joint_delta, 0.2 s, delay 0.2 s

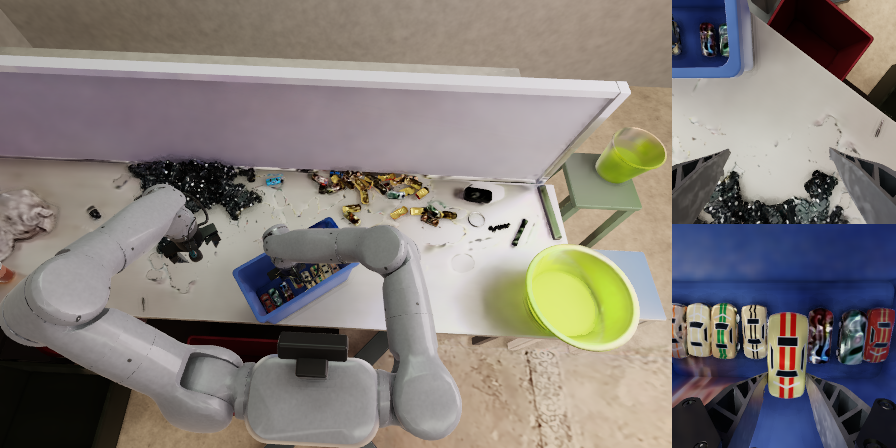R joints 2 -97 -33 -75 -17 -38 49, 354 113 92, 1 0 -100, -57 82 0, 30. L joints 112 51 -84 -106 -12 -36 -40, 351 357 261, 0 0 -100, -57 82 0, 82. Camera -13 -34 1224, 44 1 -90, 5 -100 1

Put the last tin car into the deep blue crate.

R448482477543462505473470 L500500500500500500500501
